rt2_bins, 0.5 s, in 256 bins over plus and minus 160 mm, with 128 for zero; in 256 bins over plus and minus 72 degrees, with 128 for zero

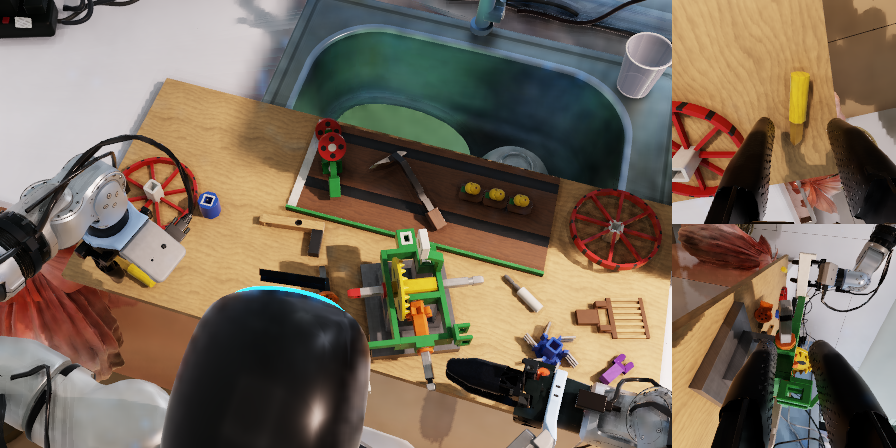R 159 -139 100, 19 96 -19, -5 21 98, 23. L 248 259 53, -1 0 -100, -92 39 1, 36. Camera -90 -50 860, 47 8 -88, 16 -99 0

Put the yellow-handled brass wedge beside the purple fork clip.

0 128 128 128 128 128 128 177 128 128 116 128 128 128 140
